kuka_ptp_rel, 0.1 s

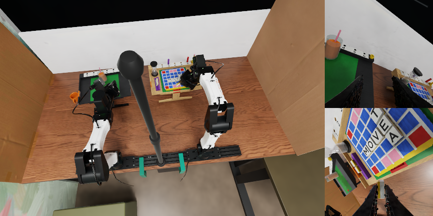R joints 1 94 86 -53 -29 50, 396 -164 225, 40 47 -78, -53 -58 -62, 8. L joints 0 64 38 19 7 -30, 390 231 287, 98 -11 -13, -3 -87 50, 37. Camera -194 -10 1011, 48 -3 -88, -10 -99 -2

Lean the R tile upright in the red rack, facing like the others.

R: PTP_REL {A1 0.37, A2 -0.08, A3 -0.51, A4 1.66, A5 4.38, A6 -5.38}
R: GRIP(0.0)
L: PTP_REL {A1 5.30, A2 -2.61, A3 0.16, A4 -5.23, A5 2.77, A6 4.64}
L: GRIP(37.6)
